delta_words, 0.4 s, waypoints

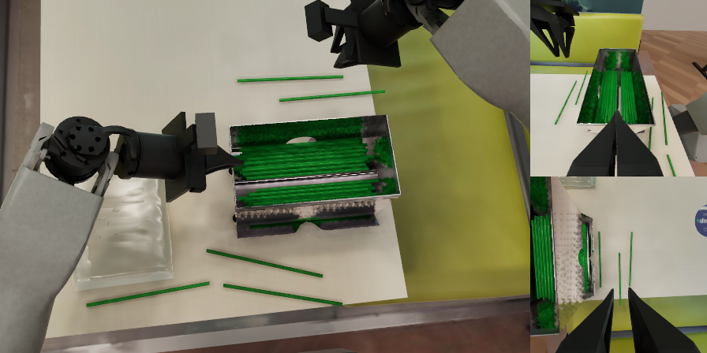R 146 669 378, -37 93 4, -10 -8 99, 21. L -9 665 207, 86 49 9, 11 -1 -99, 0. Camera 844, 5 96 27, 100 -5 0

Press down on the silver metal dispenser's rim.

R left 17 down 39 away 35 tipaway 2 cw 1 tipright 3 open 1 L right 2 down 11 away 3 tipaway 0
